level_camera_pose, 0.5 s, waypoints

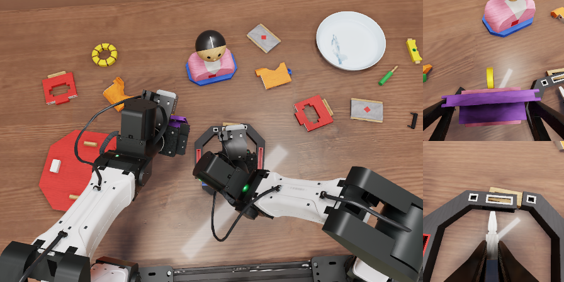R 28 826 259, -8 72 69, 99 0 11, 13. L -113 758 306, 22 73 65, 96 -3 -29, 80. Camera 850, -2 94 33, 100 2 0
R507707315492572569599500511013 L472690326522573565596497471080

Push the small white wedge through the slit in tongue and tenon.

R507707315493571570599500511000 L472686328507575565600498491040
